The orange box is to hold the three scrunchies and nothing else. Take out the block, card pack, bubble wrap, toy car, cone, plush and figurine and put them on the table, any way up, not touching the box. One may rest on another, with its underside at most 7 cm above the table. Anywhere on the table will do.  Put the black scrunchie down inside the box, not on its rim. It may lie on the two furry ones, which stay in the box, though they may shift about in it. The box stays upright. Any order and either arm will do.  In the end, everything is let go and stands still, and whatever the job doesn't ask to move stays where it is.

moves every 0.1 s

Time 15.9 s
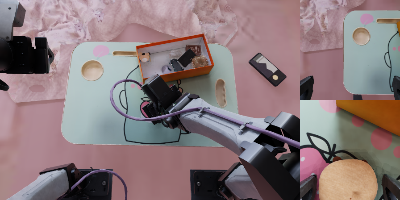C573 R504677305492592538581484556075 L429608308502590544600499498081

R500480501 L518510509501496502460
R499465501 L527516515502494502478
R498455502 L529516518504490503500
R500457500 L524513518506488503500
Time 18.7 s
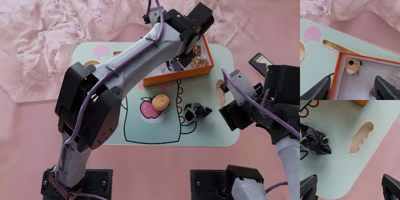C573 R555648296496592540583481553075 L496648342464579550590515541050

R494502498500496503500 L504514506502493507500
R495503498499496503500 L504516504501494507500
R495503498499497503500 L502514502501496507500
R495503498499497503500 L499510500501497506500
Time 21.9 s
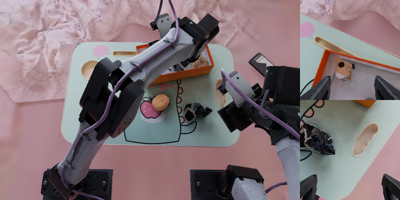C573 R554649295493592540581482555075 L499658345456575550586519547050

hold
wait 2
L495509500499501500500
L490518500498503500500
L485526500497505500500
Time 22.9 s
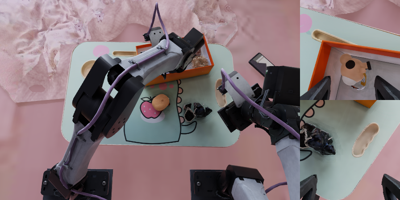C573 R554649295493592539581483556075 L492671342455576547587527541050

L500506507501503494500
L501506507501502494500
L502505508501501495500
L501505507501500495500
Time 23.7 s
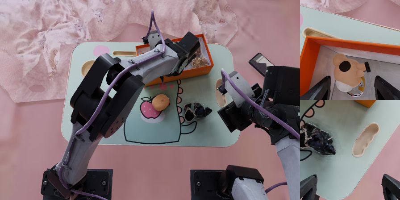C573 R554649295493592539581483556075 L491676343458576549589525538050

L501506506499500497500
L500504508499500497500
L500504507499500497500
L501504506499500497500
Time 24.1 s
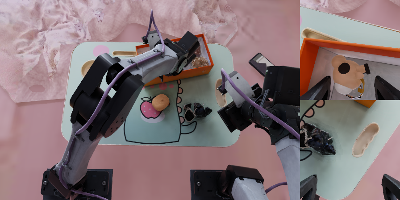C573 R554649295493592539581483556075 L491676343458576550589524538050

L501504505499499497500
L501504505499499497500
L501504505499499497500
L501504505499499497500
L501504505499499497500
L501504505499499497500
L501504506499499497500
L502504506499499497500
L502504505
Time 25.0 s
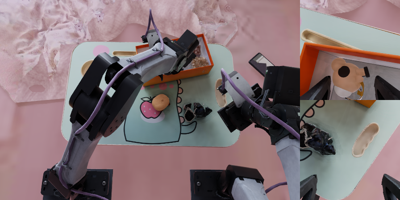C573 R554649295493592539581483556075 L491676344459576550589523539050

L502505503
L502506502
L502506502
L502506502
L502506502
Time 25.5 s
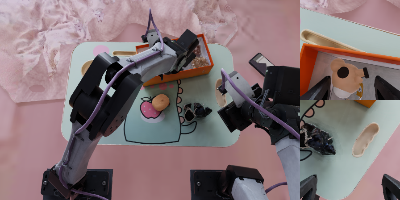C573 R554649295493592539581483556075 L491676344459577549589523539050

L502505502
L501502502
hold
hold
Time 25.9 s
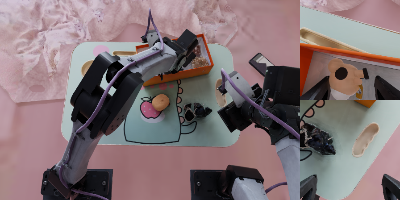C573 R554649295493592539581483556075 L491677345459577548589523539050

hold
L501499501501500499495
L501499501501500499495
L501500501501500499492
L501499500501500500492
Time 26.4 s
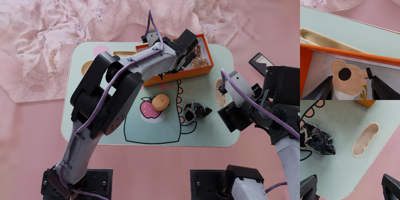C573 R554649295493592539581483556075 L491677345459578548589523539042

L501500500501500500492
L501499500500500500492
L501500500500500500495
L501499500500500500495
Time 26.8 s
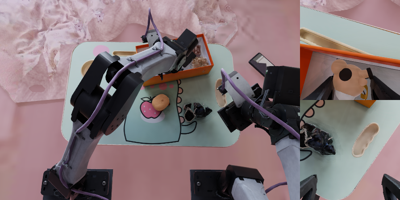C573 R554649295493592539581483556075 L491677345460578548589522539041

L500500500501500500506
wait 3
L500491498
L501483496
L502469493
L503454492
L504451494
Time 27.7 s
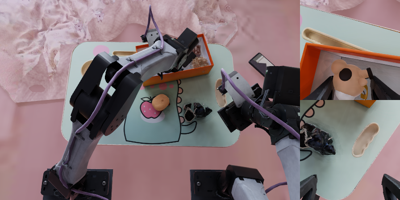C573 R554649295493592539581483556075 L491674344458578547589525538041

L506442493503504498500
L505440490503507498500
L503448490502508499500
R494500508499502500495 L494450488501514500500
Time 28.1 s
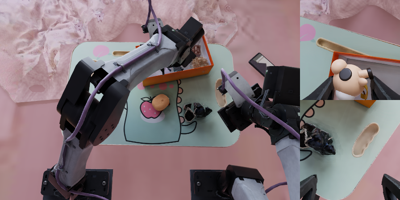C573 R553649295493592539581483556075 L492660343463577551591521535041

R487499517498504500495 L485455486500520501500
R489498517499504500492 L485467488500518501500
R486492527501509500492 L482473495502519499500
R484489535502512499492 L478482501503520498500
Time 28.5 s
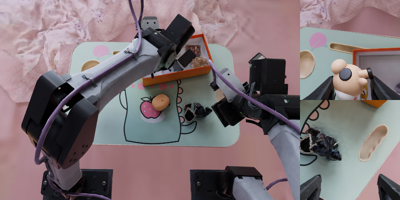C573 R548652298492594533582487556064 L485652338470578554595524518041

R480488538502512499492 L476489498502520499500
R480489541502514499493 L478487501504521498500
R480490540502516499500 L482486504505522497500
R478490541501515499500 L483489504505522497500
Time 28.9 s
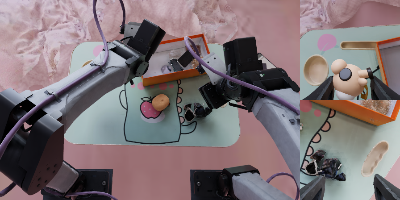C573 R540651309496595530586488550056 L474653335478580556597525502041

R477490542501516499500 L483494505506523497500
R477491542501516499500 L486500505506524496500
R477491540501515499500 L489503505506524496500
R476492538500515499500 L497507507507524496500
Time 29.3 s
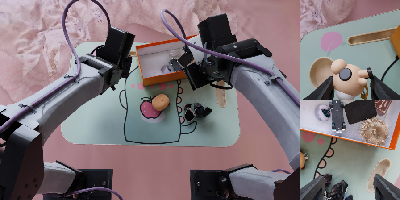C573 R531650321499596528591489540056 L464659334489581557596524484041

R476493537498515499500 L504509509508525496500
R477494535498515499500 L508511510508524496500
R477496534497515498500 L510512511509518496500
R477497532496514498500 L512514512509513496500
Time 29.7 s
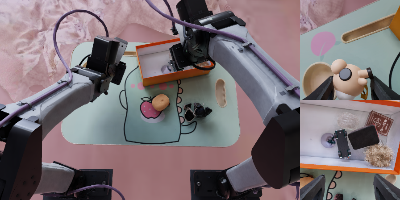C573 R523649334501597525595491530056 L462667334500581559592523468041

R477498530496513498500 L513518511508508497500
R480504526496512498500 L510515510506505497500
R484507520497511497500 L509507510507503497500
R488510515497510497500 L508501510507503496500
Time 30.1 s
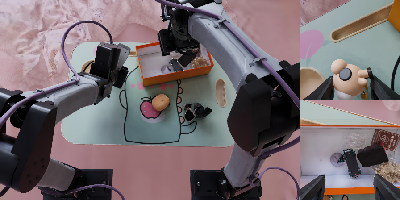C573 R515651343503598522597492521056 L463674334503581559591523465041

R490509512497509497500 L507500508507503496500
R494505509499507497500 L506499506505503497500
R496505507500505497500 L505499506505502497500
R498506504500503497500 L505498506504502498500
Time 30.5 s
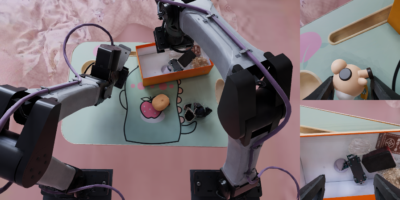C573 R513654346505598519598492517056 L464675335504579561591523464041

R498507504501502497500 L505498506504501498500
R498508505501501497500 L504499505503501498500
R497508506502501498500 L505498505504502498500
R498508505 L505497505504502497500
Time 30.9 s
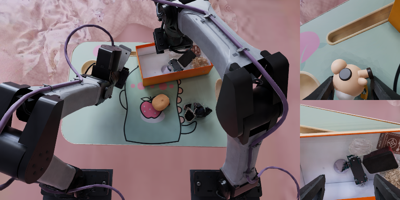C573 R513656346505598518598492516056 L464677336504579561591523464041

R498507504501501498500 L505498505504502497500
R499507503501501497500 L505501505503502498500
R499506502500501497500 L504501504503501498500
R499505502500501497500 L504499504503501498500
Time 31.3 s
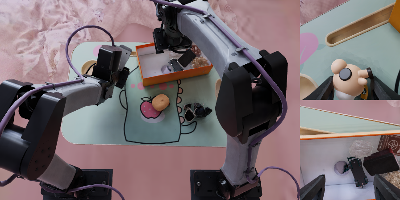C573 R513656346505598518598492516056 L464678336504579561591523464041

R500504502501501497500 L504497503503501498500
R499503502 L504497503503501498500
R499502502 L504497503503502498500
R499502502 L504497503503502498500
R500503502 L504497502503502498500
R500503502 L504497502503501498500
R500503502 L504497502503501498500
R500503502 L504497502502501498500
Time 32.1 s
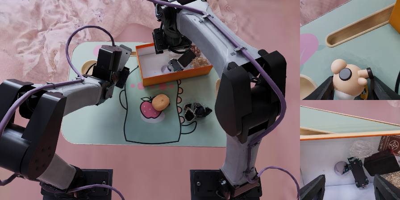C573 R512657346505598519598491516056 L464678337504579562591523464041

R500503501 L504497502502501498500
R500503501 L504497502502501498500
R500502501 L504497502502502498500
R501503501 L504497502502502498500
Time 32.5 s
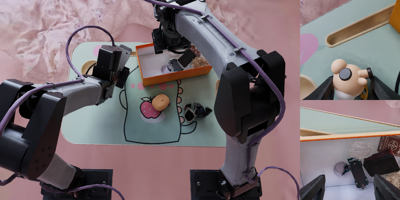C573 R512657346507598519598490516056 L464678337504579562591523464041

R501503501 L504497502502501498500
R501502501 L503497502503501498500
R501502501 L503497502503501498500
R501502501 L503497502502501498500
R501502501 L503497502
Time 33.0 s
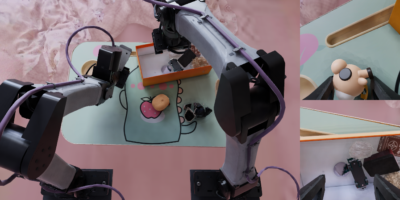C573 R512657347507598520598490516056 L464678337504578562591523464041

R501502500 L503497502
R501502500 L503497502
R500502500 L503497502
R500502500 L503497502
R500502500 L503497502
R500502500 L502497502
L501498501
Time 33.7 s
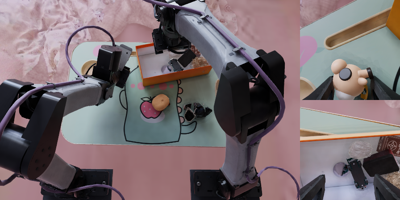C573 R512657347507598519598490515056 L465677337506578562591522464041

hold
hold
hold
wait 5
R508506503499498499500 L500499501501500500516
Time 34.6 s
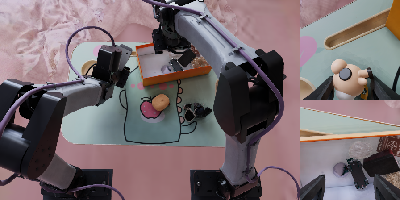C573 R512657347508598520598489515056 L465677337506578563591522464043

R516512506499497498500 L500499501501500500516
R521520510499495496500 L500499500501500500510
R524526512499493495500
R518528514500493496500
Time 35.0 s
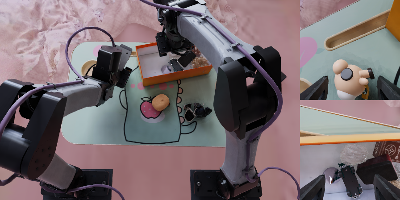C573 R517664348510598518597486519056 L465677337506577563591522464056

R509527514500494497500
R503517511501495498500
R502515510502497499500
R502511510502498500500
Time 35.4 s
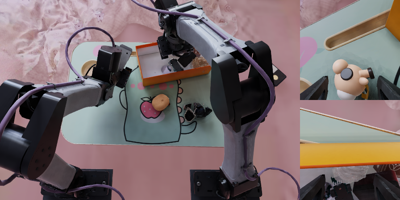C573 R517671351512598518596484522056 L465677337506577563591522464056

R503511508
R503513506
R503511504
R503510503
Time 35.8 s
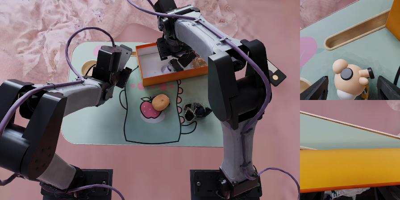C573 R517675352512598519596484523056 L465677337506577563591522464056

R504507503
R504507502
R504509501
R504508501
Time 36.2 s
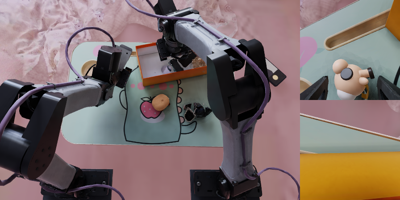C573 R517677352511597520596484523056 L465677337506577563591522464056

R504505502
R503501503
R503499503
R503498503
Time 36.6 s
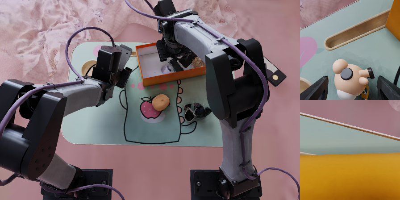C573 R517678352511597519596484523056 L465677337506577563591522464056

R503497503
R503497503
R504497503
R503497503
R503497503
R503497503
R504497503
R503497503
R503497503
R503497503
R503497503
R503497503
R503497503
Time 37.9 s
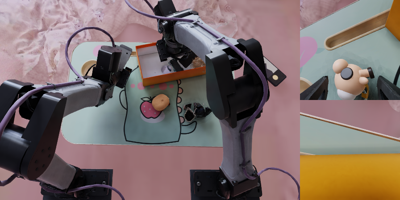C573 R517678353511597519596484524056 L465677337506577563591522464056

R502498502
R502498501
hold
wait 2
R500500500500500500495
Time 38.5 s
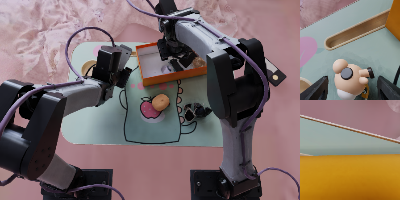C573 R518678353512597519596484524055 L465677337506577563591522464056

R499499500500500500495
R499500500500500500494
R499500500500500500494
R499500500500500500494
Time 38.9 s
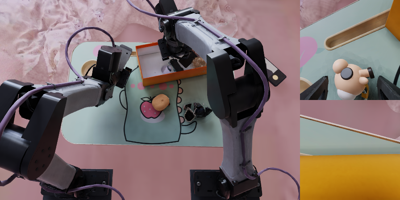C573 R518678353512597519596484524049 L465677337506577563591522464056

R499500500500500500494
R499500501501500500494
R499500500501500500495
R499500500501500500495
R499500500501500500507
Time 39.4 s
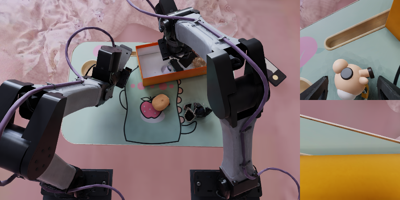C573 R518678353512597519596484524047 L465677337506577563591522464056

hold
hold
hold
hold
hold
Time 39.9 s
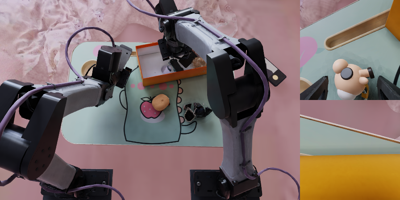C573 R518678353512597519596484524047 L465677337506577563591522464056

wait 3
R502492499
R502484499
R502469499
R502454498
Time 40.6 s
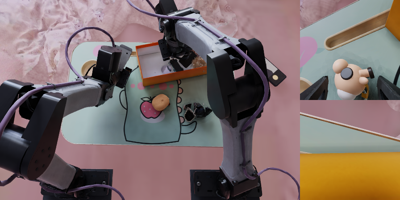C573 R518677352513598518596483524047 L465677337506577563591522464056

R501454500
R500446501502499502500
R502444499502497502500
R503443497501496501500
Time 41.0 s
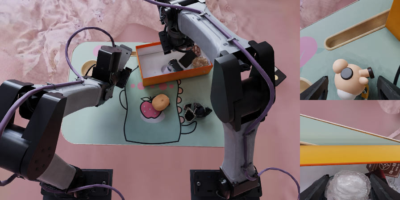C573 R518667353512597519596483524047 L465677337506577563591522464056

R509446486501494501500 L500492500
R514451476501493501500 L500485500
R518457469500492501500 L500480501
R520471464499491501500 L500471502499501500500
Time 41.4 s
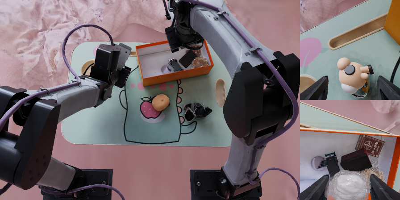C573 R523652346512597521594482529047 L465673336506577563591522464056

R520484463499490502500 L501463503498503499500
R520493460499490502500 L501457502497504499500
R511493476501492503500 L499470500497503499500
R509490481503492504500 L504474498494506498500
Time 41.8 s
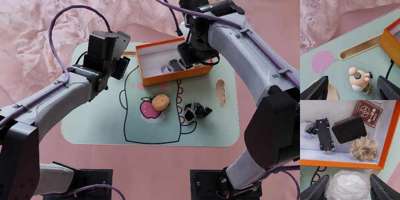C573 R531652333513598516592482536047 L466660338509575565590522462056

R509490481505491504500 L509476496490509497500
R515493470503490504500 L514466498489511496500
R510491478503492504500 L511470499493509496500
R509490481504492504500 L521481496492510496500
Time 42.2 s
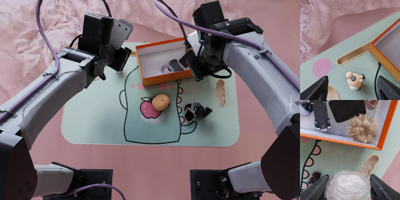C573 R537651324511598519589482542047 L470650339518579559587516453056

R510493479504491504500 L530494494490511496500
R514496470502490503500 L541495498489513495500
R510493478502492503500 L535499500491510496500
R509493479502492503500 L536505500490510496500
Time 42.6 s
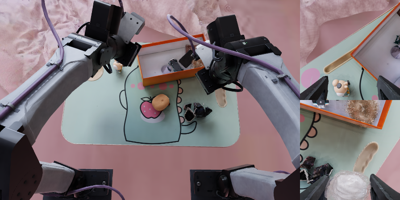C573 R542651315510597521586481547047 L479646339527581552582509443056

R510496475502491503500 L538509499489510496500
R515498467501490503500 L546508503489512495500
R510495475501491503500 L538507501491510495500
R509494476501491503500 L537506501491510495500
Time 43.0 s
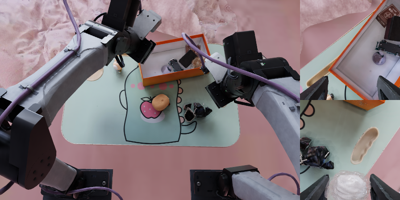C573 R548651306509597522584481551047 L491646340536583542575501434056

R510497473500490503500 L539506501490510495500
R514499465500490503500 L547506504490512494500
R509497473500491503500 L539507500491510495500
R507502474500489503500 L538509497490510496500
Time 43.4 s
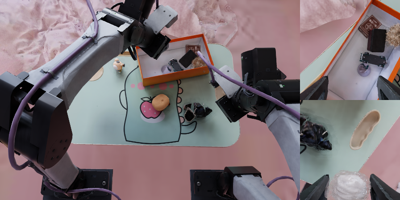C573 R554651297508597523581480556047 L503646342544583534568494427056

R508509473499489503500 L539508498490510496500
R511514468499488503500 L546507502490512495500
R507507477500490503500 L537509499491510496500
R501516486501489503500 L536516497490511496500
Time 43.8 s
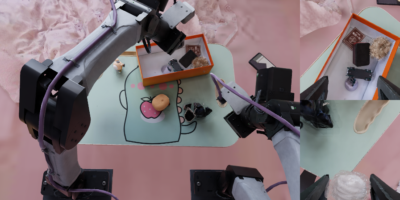C573 R559656287507597522577481560047 L516645344550583525561487422056

R497527492501488503500 L536522497489512496500
R497534493500489504500 L539523499489512495500
R497530501502492503500 L530529496491510497500
R496523509505494503500 L520529493492507498500
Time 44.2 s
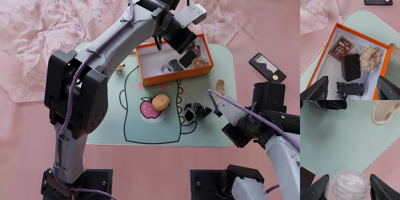C573 R560668282505598518573484566047 L525651345555582515553479417056

R495519513506495503500 L512526494494504499500
R495512512506497503500 L509521498496503499500
R495509512505497503500 L507517499497502499500
R495507511504498503500 L507515499497502499500
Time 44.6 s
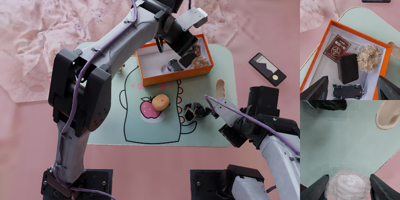C573 R560673283505598521572482567047 L526653345556582512551478417056

R495508508503498504500 L506515499497502499500
R495506507503498504500 L506515498497502500500
R495505507503498504500 L506515498497502500500
R495505508503498504500 L505515498497502500500
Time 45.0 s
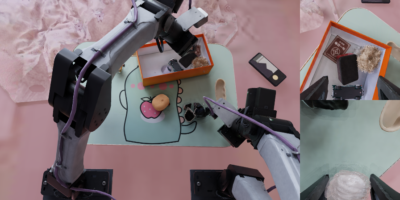C573 R560676284505598521571482568047 L526653345556582512551478417056

R495503507502498504500 L505515498497501500500
R495503507502498503500 L505515499497501500500
R495503507502499503500 L505515499497501500500
R495502506502499503500 L505515498497501500500
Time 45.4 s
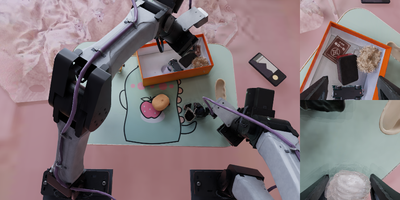C573 R560678285504597522571481568047 L527653345556582513551478417056

R495501505502499503500 L505516498497501500500
R495499504502499503500 L504516498497501500500
R495499503501499504500 L504516498496501500500
R495499503501499504500 L504516498496501500500
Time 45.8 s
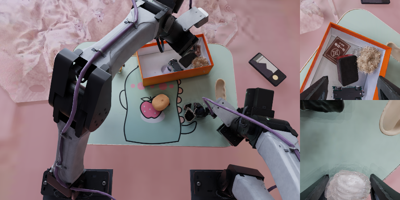C573 R560678285505597522571481568047 L527653345556582513551478417056

R495498503501499504500 L504516498496501500500
R494498503501499504500 L504516498496501500500
R494499503501499504500 L504516498496501500500
R494499503501499504500 L504515498496501500500
R494498503501499504500 L503513498497501500500
R494499502501499504500 L503506499
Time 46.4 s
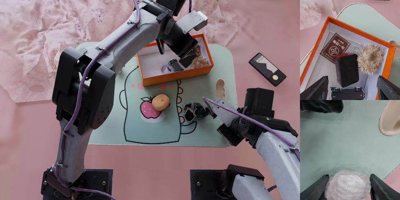C573 R560678285505597523571481568047 L527657344556582510551476417056

R494499502500499504500 L503501499
R494499502500499504500 L502500499
R494498502500499504500 L502500499
R494498502501499504500 L502501499
R494498503501499504500 L502501499
R494498503501499504500 L502501499
R494498503501499504500 L502501499
R494498502501499504500 L502501499
R494498502501499504500 L502501499
R494498502501499504500 L502501499
R494498502501499504500
R494498502501499504500
R494498502501499503500
R496498503
